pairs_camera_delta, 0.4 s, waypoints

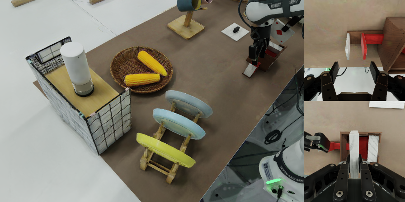R 591 -323 923, -32 51 80, 65 -50 57, 18. L 479 -184 940, 24 77 60, 70 -56 44, 68. Camera 732, 7 -57 -82

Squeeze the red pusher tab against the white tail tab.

R: position x=+13 y=+0 z=+13 rotation rx=+6.0 ry=+5.5 rz=-0.8 grip=-18 | L: position x=-2 y=-2 z=+8 rotation rx=+0.8 ry=-0.4 rz=-0.5
